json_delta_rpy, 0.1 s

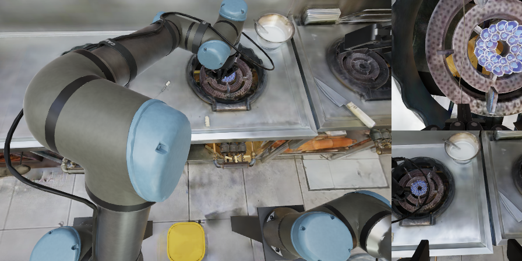R 376 -378 430, 49 -2 -87, -3 -100 0, 88. L 563 -135 68, 0 0 -100, 15 -99 0, 1. Camera 70 -1 766, 37 -4 -93, -5 -100 2

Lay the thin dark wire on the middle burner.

{"left": {"position": {"x": -0.2, "y": 0.6, "z": -4.0}, "grip": 0.00}}
